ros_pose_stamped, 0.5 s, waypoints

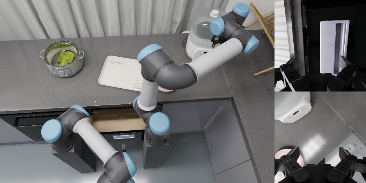R 371 -695 1012, 0 -1 -100, -71 -71 0, 85. L 9 -73 442, 95 0 31, 31 0 -95, 85. Camera -409 -144 1917, 51 -4 -86, -7 -100 0
right_pose: {position: {x: 0.3711, y: -0.6949, z: 1.0119}, orientation: {x: 0.924, y: -0.382, z: 0.002, w: 0.003}}
right_gripper: {position: 0.0849}
left_pose: {position: {x: 0.0094, y: -0.0726, z: 0.4423}, orientation: {x: -0.412, y: 0.416, z: -0.573, w: 0.573}}
left_gripper: {position: 0.0850}

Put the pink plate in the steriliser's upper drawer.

right_pose: {position: {x: 0.3712, y: -0.6949, z: 1.0117}, orientation: {x: 0.924, y: -0.382, z: 0.002, w: 0.003}}
left_pose: {position: {x: 0.0353, y: -0.0733, z: 0.5505}, orientation: {x: -0.566, y: 0.573, z: -0.414, w: 0.425}}
left_gripper: {position: 0.0699}
